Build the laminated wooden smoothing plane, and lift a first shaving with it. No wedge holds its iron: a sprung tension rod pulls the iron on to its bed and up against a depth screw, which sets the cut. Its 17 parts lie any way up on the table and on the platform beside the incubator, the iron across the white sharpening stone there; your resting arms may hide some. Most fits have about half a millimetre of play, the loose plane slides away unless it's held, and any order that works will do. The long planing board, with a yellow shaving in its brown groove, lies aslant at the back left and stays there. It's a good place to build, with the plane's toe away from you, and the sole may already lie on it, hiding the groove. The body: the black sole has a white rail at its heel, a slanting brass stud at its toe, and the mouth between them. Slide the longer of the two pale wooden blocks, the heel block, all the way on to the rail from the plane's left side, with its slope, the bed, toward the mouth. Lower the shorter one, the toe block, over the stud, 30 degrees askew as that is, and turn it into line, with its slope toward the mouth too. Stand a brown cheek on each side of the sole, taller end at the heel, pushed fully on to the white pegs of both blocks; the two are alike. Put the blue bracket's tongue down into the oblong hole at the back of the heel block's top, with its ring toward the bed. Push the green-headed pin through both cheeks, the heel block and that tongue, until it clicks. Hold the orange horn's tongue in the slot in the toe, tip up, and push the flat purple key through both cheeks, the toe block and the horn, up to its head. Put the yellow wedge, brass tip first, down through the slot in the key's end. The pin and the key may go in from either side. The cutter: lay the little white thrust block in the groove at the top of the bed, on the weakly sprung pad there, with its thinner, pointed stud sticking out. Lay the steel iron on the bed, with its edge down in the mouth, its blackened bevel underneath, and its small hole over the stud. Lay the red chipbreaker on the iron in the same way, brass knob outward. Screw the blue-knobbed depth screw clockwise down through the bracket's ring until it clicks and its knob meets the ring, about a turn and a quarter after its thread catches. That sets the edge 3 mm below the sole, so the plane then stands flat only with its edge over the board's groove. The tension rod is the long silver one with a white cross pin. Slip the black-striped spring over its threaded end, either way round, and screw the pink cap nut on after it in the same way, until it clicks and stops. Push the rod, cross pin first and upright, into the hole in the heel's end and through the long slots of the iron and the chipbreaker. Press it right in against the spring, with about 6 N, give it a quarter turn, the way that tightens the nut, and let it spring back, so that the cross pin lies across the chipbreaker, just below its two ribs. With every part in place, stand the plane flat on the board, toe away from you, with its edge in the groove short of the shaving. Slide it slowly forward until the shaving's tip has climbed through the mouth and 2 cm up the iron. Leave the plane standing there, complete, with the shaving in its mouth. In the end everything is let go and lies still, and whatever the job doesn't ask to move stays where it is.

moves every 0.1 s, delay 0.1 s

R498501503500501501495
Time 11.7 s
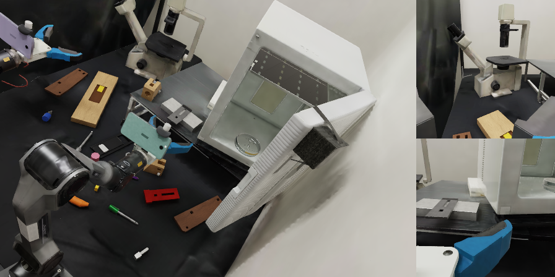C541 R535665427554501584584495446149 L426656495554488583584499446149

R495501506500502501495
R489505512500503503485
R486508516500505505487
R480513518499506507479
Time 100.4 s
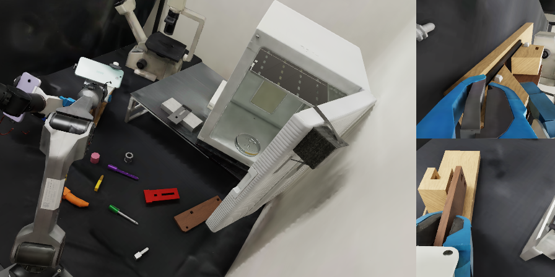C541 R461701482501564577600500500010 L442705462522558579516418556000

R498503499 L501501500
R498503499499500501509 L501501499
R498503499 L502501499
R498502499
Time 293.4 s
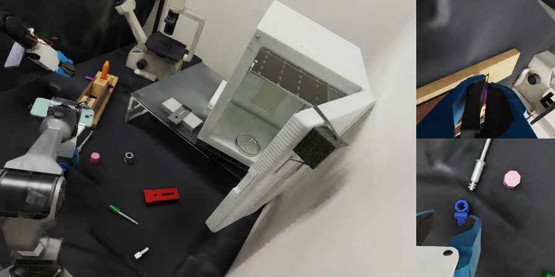C541 R454702392495595531599501514049 L429695498544573552495445583000

R497528519501499500500
R497524519
R497519517
R497514514
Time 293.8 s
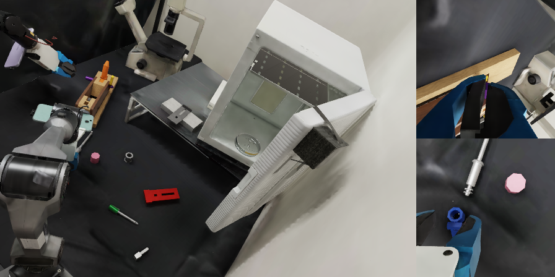C541 R453711396495595530599501515049 L429695498544573552495445583000

R498511512
R498507509
R498503507
R498500505502500500460
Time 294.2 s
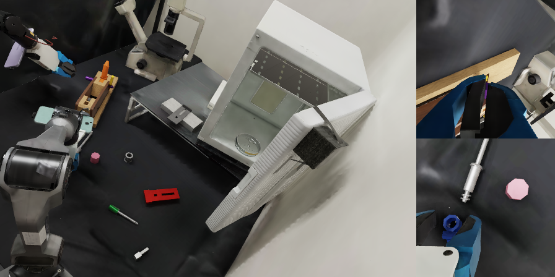C541 R453714398495595530599501515049 L429695498544573552495445583000

R499499505502500500460
R499499505502500500474
R499499504502500500486
R499499504501500500486
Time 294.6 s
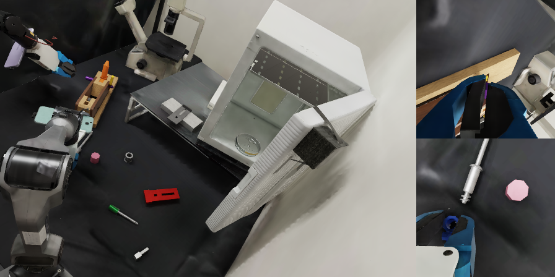C541 R453714398495595531599501514023 L429695498544573552495445583000

R499499502501500500486
R500490501
R500481501
R500473501
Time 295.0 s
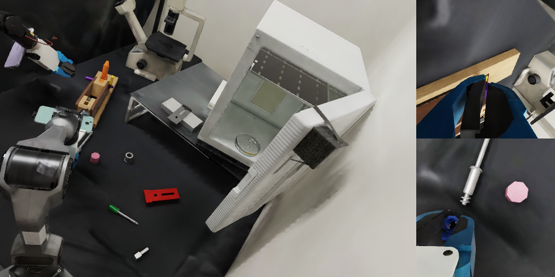C541 R453713399495595531599501515023 L429695498544573552495445583000

R500468500
R500476499
R501486498
R501493498
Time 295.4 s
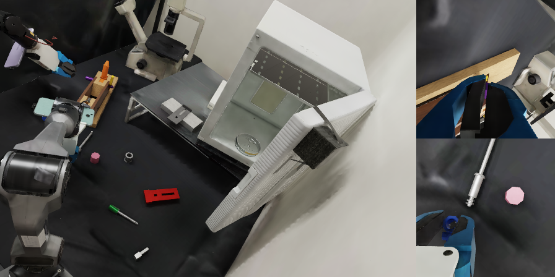C541 R452706399494595532599501515023 L429695498544573552495445583000

R501495499
R501495499
R501495500
R501495500
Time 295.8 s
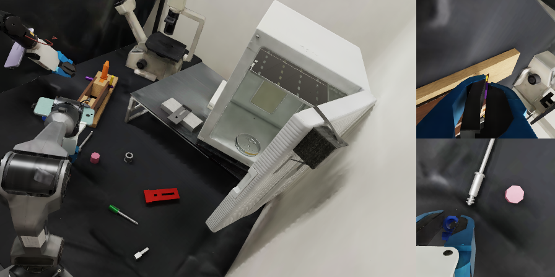C541 R453705399495595531599501514023 L429695498544573552495445583000

R501497500
hold
hold
hold
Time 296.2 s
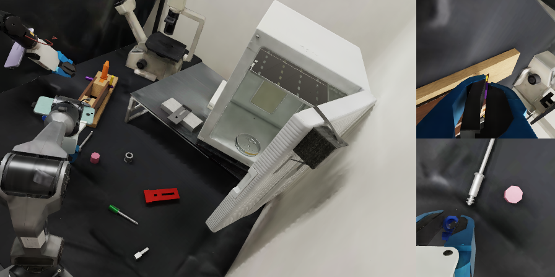C541 R453705399495595532599501514023 L429695498544573552495445583000

hold
R497499507502500501490
R494499514505499502490
R490497528510499503490
R486495540515499504490
R486496537514499505490
R486496537514500505490
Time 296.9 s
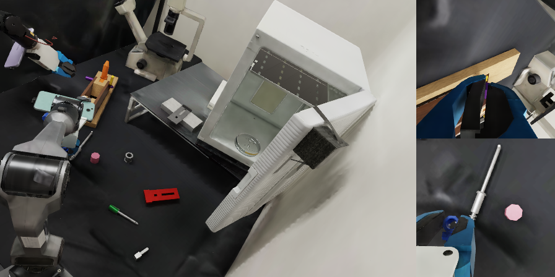C541 R450702409492589544599502515023 L429695498544573552495445583000

R486495539515500505490
R488495538515501504490
R490491540516501504490
R491488541517502504490
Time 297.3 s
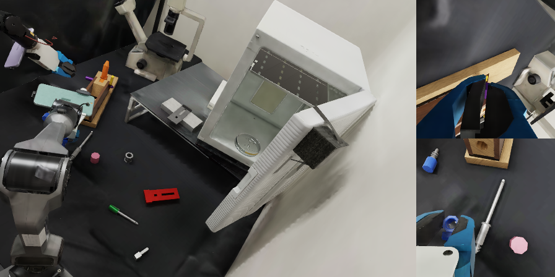C541 R446699421488581558599503515023 L429695498544573552495445583000

R493489536515502503490
R495484539518503503490
R498479542520504503490
R502473544523505503490
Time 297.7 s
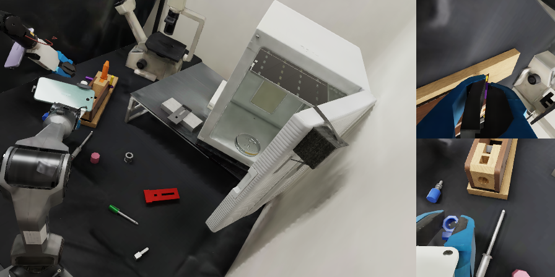C541 R445694433488568572599503514023 L429695498544573552495445583000

R506469545524506503490
R510467542524507502490
R512466540524508501490
R514468539524510500490
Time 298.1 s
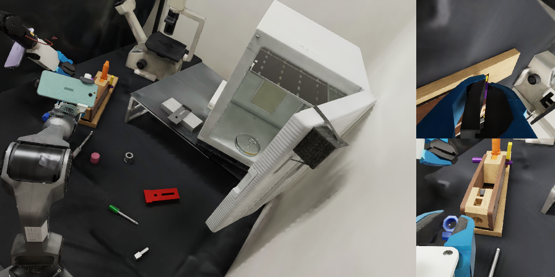C541 R446684446491547588600503508023 L429695498544573552495445583000

R516471539523511499490
R517480534520511498490
R517488527517510498490
R514492520513508498490
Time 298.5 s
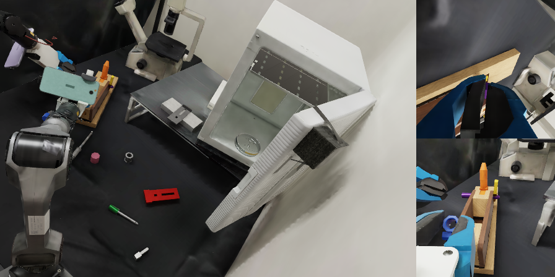C541 R450678458501528596600501499023 L429695498544573552495445583000

R511498513509506498490
R509502508506504498490
R507505506505503499490
R506506504504503499490
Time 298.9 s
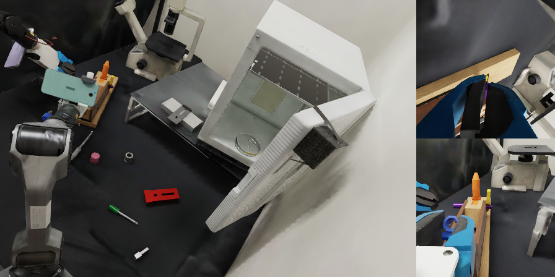C541 R452679461505521598600500495023 L429695498544573552495445583000

R505507502503502499490
R503507501
R503506500
R503503500
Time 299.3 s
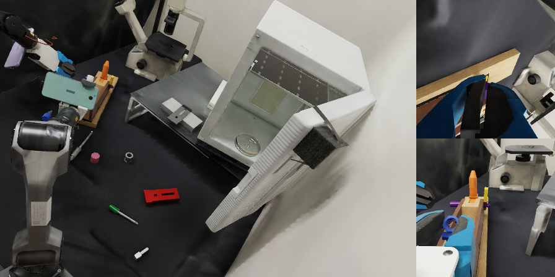C541 R452681462507520598600499493023 L429695498544573552495445583000

R502500500
R502499501
R502499501
R502499500
